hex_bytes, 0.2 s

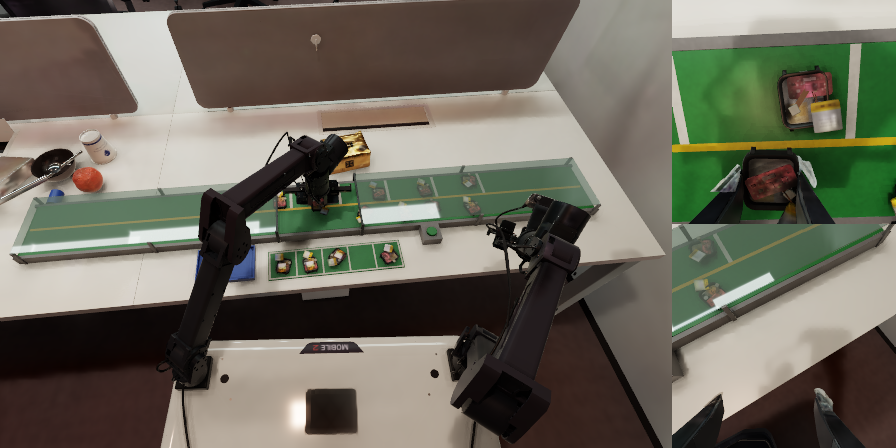R 422 699 404, 27 77 58, 91 0 -41, 57. L -43 797 578, -2 98 21, 100 1 4, 36. Camera 866, 1 84 54, 100 -1 0

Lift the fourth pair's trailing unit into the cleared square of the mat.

80080080080080080057C6FD8EB79F7E77FC864BCB
